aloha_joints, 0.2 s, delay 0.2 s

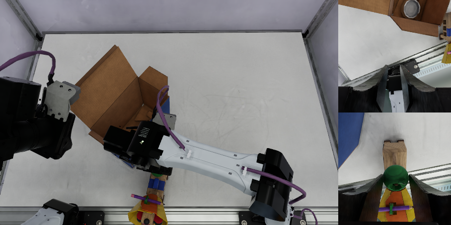R joints 69 114 105 -81 17 81, 148 37 140, 28 -10 -96, -21 -98 4, 42. L joints -18 62 89 -88 3 7, 168 249 294, 45 -20 -87, -42 -91 -1, 20. Camera -25 -3 869, 42 1 -91, 0 -100 -1
[-0.306, 1.085, 1.559, -1.530, 0.054, 0.116, 0.23, 1.202, 1.986, 1.827, -1.406, 0.303, 1.419, 0.48]

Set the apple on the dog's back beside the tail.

[-0.306, 1.085, 1.562, -1.530, 0.054, 0.116, 0.23, 1.195, 1.951, 1.766, -1.347, 0.290, 1.417, 0.36]
